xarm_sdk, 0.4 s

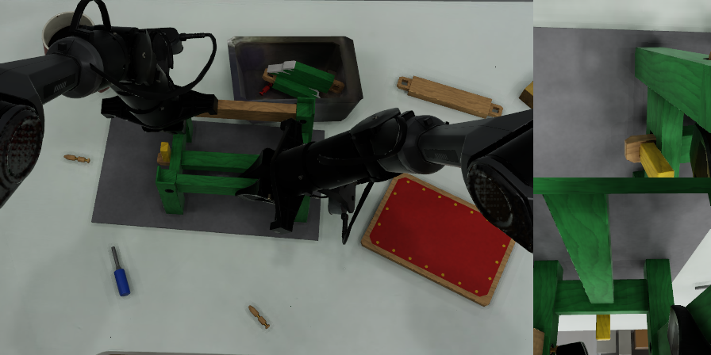R 343 54 88, 6 69 -72, -100 8 -1, 14. L 430 151 95, 16 -20 -97, -5 -98 19, 3. Camera -23 23 955, 40 1 -92, 2 -100 0
right.set_servo_cartesian([342.8, 54.3, 87.7, -179.2, 43.6, -93.9])
right.set_gripper_position(122)
left.set_servo_cartesian([429.9, 151.3, 95.4, 168.8, -9.7, -0.8])
left.set_gripper_position(22)

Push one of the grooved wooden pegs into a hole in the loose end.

right.set_servo_cartesian([337.9, 54.1, 84.2, -180.0, 43.1, -94.3])
right.set_gripper_position(0)
left.set_servo_cartesian([441.9, 153.9, 93.1, 169.2, -9.8, -0.7])
left.set_gripper_position(21)
